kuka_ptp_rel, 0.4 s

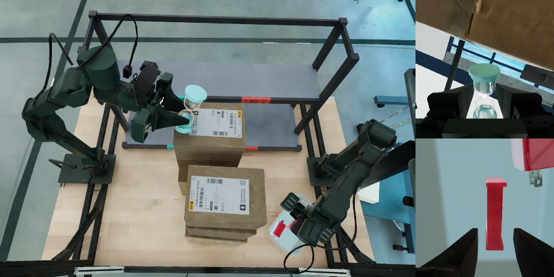R joints 57 88 54 -55 1 9, -204 -318 70, -1 2 -100, 70 72 1, 25. L joints 0 81 115 -42 14 -19, -50 81 550, -26 -96 -13, 92 -20 -35, 35. Camera -331 45 1028, 43 -2 -90, 0 -100 3

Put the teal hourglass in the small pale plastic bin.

R: PTP_REL {A1 0.01, A2 -0.49, A3 0.87, A4 -1.37, A5 0.00, A6 0.01}
R: GRIP(25.0)
L: PTP_REL {A1 0.75, A2 5.69, A3 12.25, A4 -10.78, A5 3.72, A6 -4.14}
L: GRIP(17.6)
